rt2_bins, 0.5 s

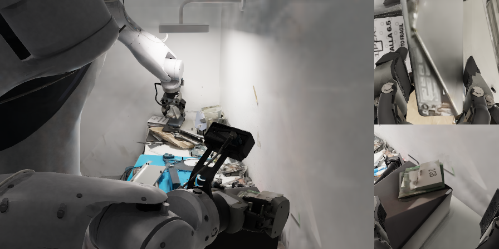R 254 -343 193, 94 25 -25, 26 -97 -1, 121. L 583 479 75, 31 38 -87, 69 -72 -7, 63. Camera -85 -668 483, 51 80 -33, 84 -54 0

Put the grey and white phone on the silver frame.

0 128 128 128 128 128 128 0 128 128 128 128 129 128 170
